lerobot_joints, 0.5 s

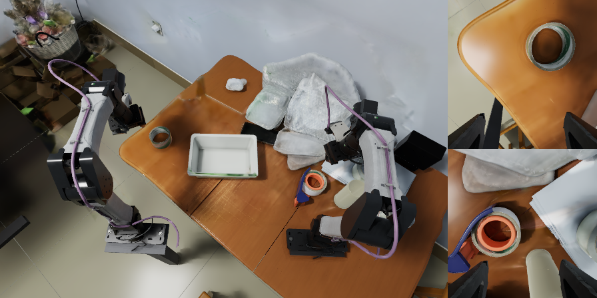R joints -13 77 69 -73 -2 -30, 245 -362 186, 16 0 -99, 29 -96 5, 56. L joints 5 92 86 -72 2 -17, 328 335 197, 20 -2 -98, 36 -93 9, 60. Camera -165 -4 959, 48 2 -88, 4 -100 0
{"right_j1.pos": -13.2, "right_j2.pos": 76.8, "right_j3.pos": 69.5, "right_j4.pos": -73.3, "right_j5.pos": -1.8, "right_j6.pos": -29.8, "right_grip.pos": 62, "left_j1.pos": 5.3, "left_j2.pos": 92.5, "left_j3.pos": 85.6, "left_j4.pos": -71.8, "left_j5.pos": 2.1, "left_j6.pos": -16.6, "left_grip.pos": 67}

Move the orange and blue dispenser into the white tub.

{"right_j1.pos": -12.4, "right_j2.pos": 82.0, "right_j3.pos": 59.2, "right_j4.pos": -67.7, "right_j5.pos": -0.4, "right_j6.pos": -40.0, "right_grip.pos": 51, "left_j1.pos": 1.6, "left_j2.pos": 112.5, "left_j3.pos": 89.3, "left_j4.pos": -67.2, "left_j5.pos": 0.5, "left_j6.pos": -39.9, "left_grip.pos": 49}
